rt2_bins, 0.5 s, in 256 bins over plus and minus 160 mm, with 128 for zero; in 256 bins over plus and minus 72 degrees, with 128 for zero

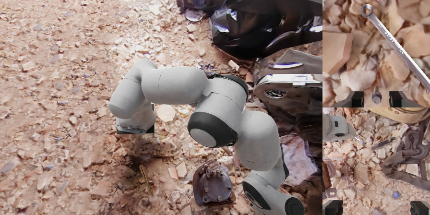R 333 -309 349, 2 -1 -100, 1 -100 1, 78. L 509 -109 37, 0 1 -100, 17 -99 -1, 29. Camera 91 -18 927, 1 41 -91, 100 -3 0

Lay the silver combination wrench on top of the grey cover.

0 128 128 128 128 128 128 0 137 126 144 128 128 137 166
